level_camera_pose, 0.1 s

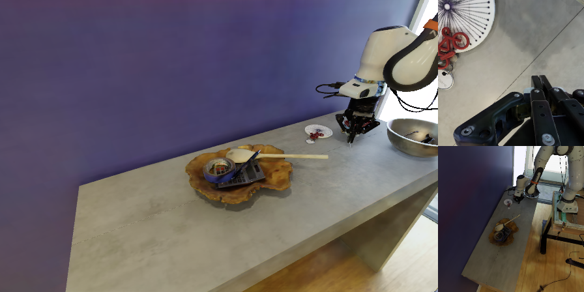R 449 404 643, 1 100 1, 93 0 -37, 5. Camera 442, -2 54 84, 100 4 0
R612601411501600501593500463005

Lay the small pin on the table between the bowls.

R613600409500600499593499463000
